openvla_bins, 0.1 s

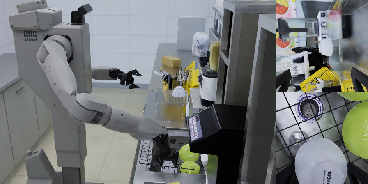R 164 383 1624, 27 83 48, 86 2 -51, 78. L 11 -75 2199, 87 30 -40, -12 91 40, 89. Base. Head 0 55. Camera 915, 0 -94 -34

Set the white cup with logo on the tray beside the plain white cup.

128 127 127 128 128 128 106 128 128 128 128 128 128 254 128 128 128 128 128
